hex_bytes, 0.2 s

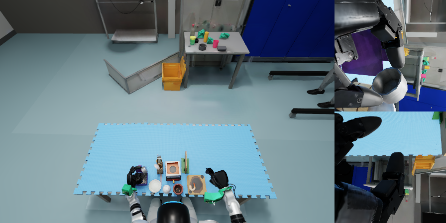R 219 994 323, -26 85 45, -43 -52 74, 40, tips -4 58 135, -5 106 134, -43 38 56. L -191 1036 372, 85 -17 50, 53 25 -81, 39, tips 9 -63 134, 7 -108 136, -38 -38 67. Camera 1182, -2 77 64, 100 3 0

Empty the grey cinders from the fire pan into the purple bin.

80080080080080080092B8008008008008008008008008008057FC7EF80F7987EFFFF800800800800800800800800800
